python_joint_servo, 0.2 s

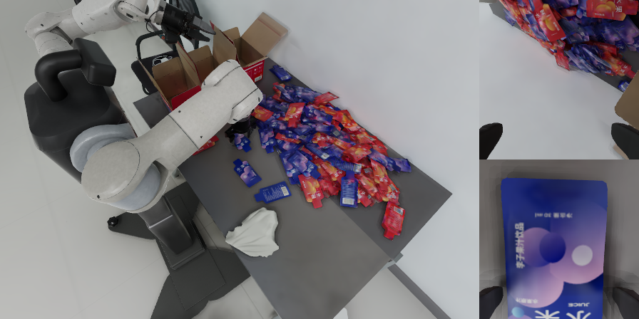R joints -164 94 124 -74 83 33 31, 429 -2 14, 0 0 -100, 100 0 0, 81. L joints 129 -5 -147 -123 27 -31 -35, 452 226 374, 73 -48 -49, 6 76 -65, 81. Camera 48 -517 837, 32 45 -83, 81 -59 0
right.servo_j([-2.869, 1.640, 2.163, -1.288, 1.452, 0.579, 0.541])
right.gripper.move(0.081)
left.servo_j([2.254, -0.085, -2.565, -2.150, 0.468, -0.542, -0.608])
left.gripper.move(0.081)

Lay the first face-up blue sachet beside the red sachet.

right.servo_j([-2.867, 1.662, 2.134, -1.280, 1.481, 0.556, 0.539])
right.gripper.move(0.082)
left.gripper.move(0.082)
